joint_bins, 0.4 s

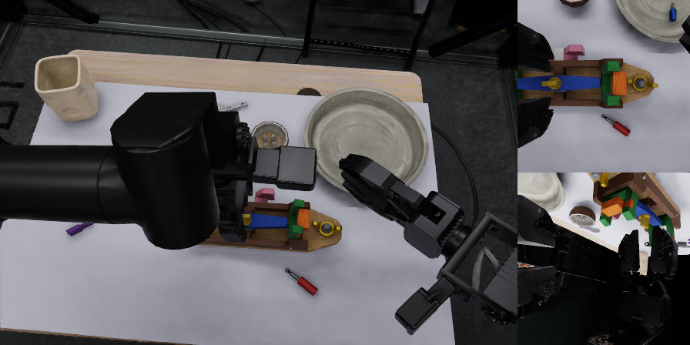R joints -101 -82 133 -139 31 14 -10, 415 -92 203, 62 75 -24, 5 27 96, 26. L joints -79 34 -80 -128 18 89 -63, 368 63 118, -2 -16 -99, -100 5 1, 33. Camera 155 21 759, 41 3 -91, 7 -100 0

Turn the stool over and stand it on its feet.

128 128 128 128 128 128 128 79 121 128 128 131 157 128 151 106
